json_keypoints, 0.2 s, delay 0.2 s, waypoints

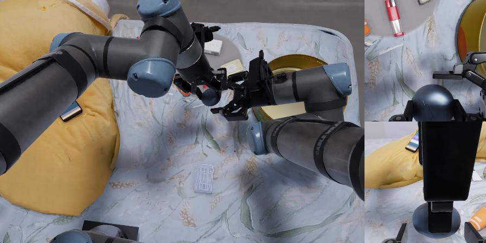R 439 -15 179, 4 88 -48, 100 -5 -1, 72. L 440 0 203, -2 -34 -94, -4 -94 34, 53. Camera 76 -7 802, 41 11 -90, 12 -99 -6
{"right": {"points": [433.9, -120.3, 237.3, 392.6, -12.9, 180.0, 484.5, -17.6, 179.0]}, "left": {"points": [442.4, 40.8, 315.4, 438.8, -34.6, 215.3, 441.9, 33.7, 190.2]}}

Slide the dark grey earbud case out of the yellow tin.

{"right": {"points": [434.2, -119.1, 236.5, 394.6, -11.9, 179.1, 483.0, -16.4, 178.0]}, "left": {"points": [442.1, 40.2, 315.0, 439.2, -15.7, 207.6, 440.8, 14.8, 196.6]}}
